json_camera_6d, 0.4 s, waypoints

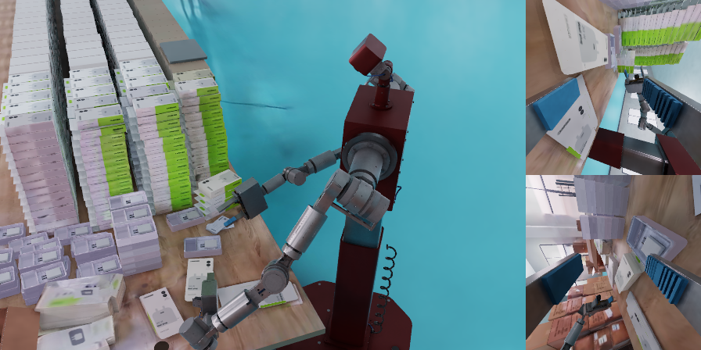R -142 153 1922, -81 53 -23, 26 69 67, 74. L -163 358 1653, -7 -31 95, -2 -95 -32, 74. Base. Head 0 54. Camera 1339, 0 -83 -56
{"right": {"position": [-0.142, 0.153, 1.922], "rotation": [-0.516, -0.485, 0.706, 0.264, 0.694, 0.670], "gripper": 0.074}, "left": {"position": [-0.163, 0.358, 1.653], "rotation": [-0.997, 0.042, -0.058, -0.021, -0.948, -0.317], "gripper": 0.074}, "base": [0.000, 0.000, 0.000], "head": [0.000, 0.946]}

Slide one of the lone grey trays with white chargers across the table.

{"right": {"position": [-0.142, 0.153, 1.922], "rotation": [-0.517, -0.485, 0.705, 0.264, 0.694, 0.670], "gripper": 0.074}, "left": {"position": [-0.163, 0.358, 1.654], "rotation": [-0.997, 0.042, -0.058, -0.021, -0.948, -0.317], "gripper": 0.074}, "base": [0.012, 0.016, -0.025], "head": [0.000, 0.946]}
